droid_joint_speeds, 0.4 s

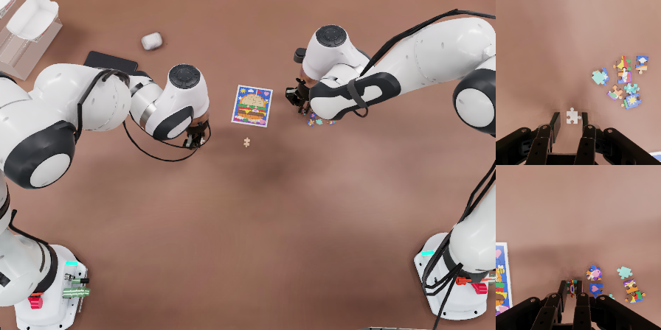R joints 13 29 23 -123 -15 151 55, 452 -171 26, 0 6 -100, -15 -99 -6, 17. L joints -47 24 -1 -130 0 154 -116, 367 138 23, 1 1 -100, 93 -36 0, 29. Camera -187 17 1302, 34 -1 -94, -3 -100 0

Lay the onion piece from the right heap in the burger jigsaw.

[0.00, 0.00, 0.00, 0.00, 0.00, 0.00, 0.00, 0.80, -0.03, 0.00, 0.03, 0.00, -0.03, 0.00, 0.02, 0.66]
